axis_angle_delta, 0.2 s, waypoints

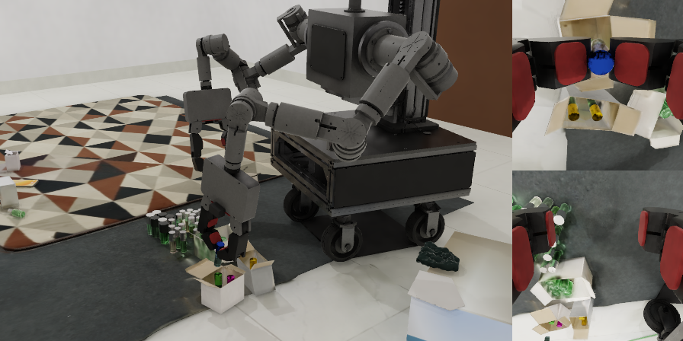R 391 -301 220, -2 27 -96, -100 -7 0, 106. L 545 279 162, 7 -24 -97, 35 -90 24, 2. Camera 941 1679 947, -32 -88 -34, -94 34 0

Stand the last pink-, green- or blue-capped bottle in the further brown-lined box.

right position: 0.0 -0.5 0.0; rotation: -0.99 -0.07 0.11 0.8
left position: 0.0 0.0 0.0; gripper: 0.0
